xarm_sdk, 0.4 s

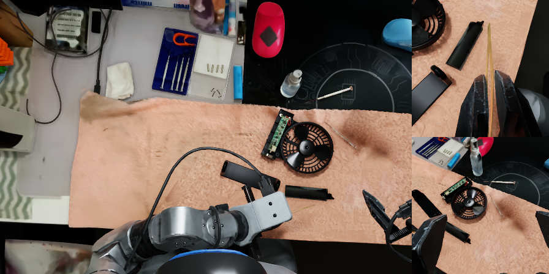R 159 -279 199, 74 33 -58, 37 -93 -5, 82. L 122 -124 67, 11 -75 -65, -96 -25 14, 6. Camera 110 9 980, 17 -1 -98, -6 -100 0
right.set_servo_cartesian([159.4, -278.8, 199.1, -175.0, -54.3, 17.8])
right.set_gripper_position(850)
left.set_servo_cartesian([122.2, -124.0, 66.9, 168.2, -48.5, -66.2])
left.set_gripper_position(60)

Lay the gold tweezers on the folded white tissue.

right.set_servo_cartesian([159.5, -278.7, 199.2, -175.1, -54.3, 17.9])
left.set_servo_cartesian([226.2, -101.4, 73.6, 172.0, -51.5, -45.2])
left.set_gripper_position(0)
